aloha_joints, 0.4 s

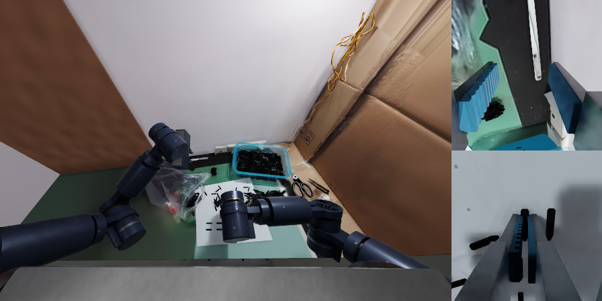R joints 137 -112 3 78 47 -98 5, 296 -15 14, 0 0 -100, -100 0 0, 4. L joints -116 -107 132 -92 6 103 -132, 588 183 107, 37 -8 -93, 93 0 37, 39. Torso joints 551. Base. Head 0 51. Camera 154 1 703, 62 0 -78, 0 -100 0
[-2.022, -1.863, 2.304, -1.599, 0.108, 1.795, -2.307, 0.43, 2.392, -1.951, 0.047, 1.360, 0.816, -1.717, 0.090, 0.05, 0.551, 0.000, 0.000, 0.000, 0.000, 0.898]

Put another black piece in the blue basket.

[-2.022, -1.863, 2.304, -1.599, 0.108, 1.795, -2.307, 0.43, 2.482, -1.929, 0.143, 1.404, 0.841, -1.790, 0.078, 0.00, 0.551, 0.000, 0.000, 0.000, 0.000, 0.897]
